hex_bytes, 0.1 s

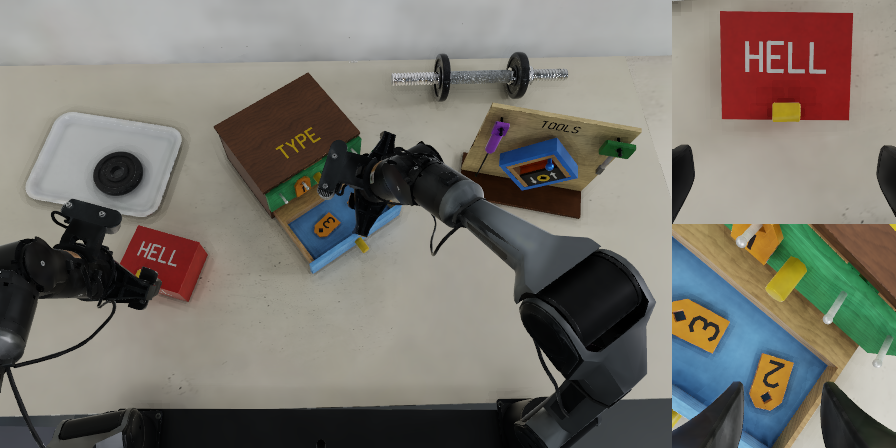R 44 752 378, -24 90 35, 27 -28 92, 42. L -313 709 210, 7 97 25, 96 0 -27, 104. Camera 865, 0 92 38, 100 -1 0

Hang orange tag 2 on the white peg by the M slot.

7D38098318487B489597F800800800800800800000
